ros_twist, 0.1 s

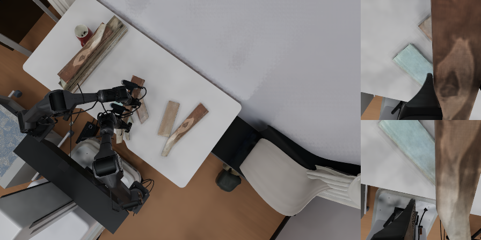R 235 -14 130, -1 -2 -100, 29 -96 1, 99. L 359 20 124, -2 1 -100, 29 -96 -1, 60. Camera 356 -325 1443, 7 5 -100, 59 -81 0

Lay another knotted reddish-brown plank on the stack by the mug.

right_twist: {linear: {x: -0.015, y: -0.016, z: 0.000}, angular: {x: 0.00, y: 0.00, z: 0.00}}
right_gripper: {position: 0.099}
left_twist: {linear: {x: -0.016, y: -0.014, z: -0.016}, angular: {x: 0.00, y: 0.00, z: 0.00}}
left_gripper: {position: 0.020}
